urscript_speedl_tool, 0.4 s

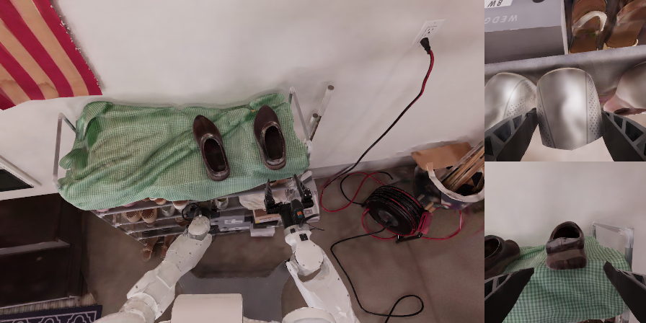R 144 897 391, -19 6 98, 98 5 19, 87. L -157 1341 479, 0 64 77, -100 -1 0, 64. Camera 1237, 1 89 46, 100 -1 0

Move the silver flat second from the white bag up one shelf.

speedl(in_tool([0.000, 0.000, 0.000, 0.00, 0.00, 0.00]), a=5) # right
rq_move(0) # right
speedl(in_tool([0.000, -0.001, -0.003, 0.00, 0.00, 0.00]), a=5) # left
rq_move(186) # left
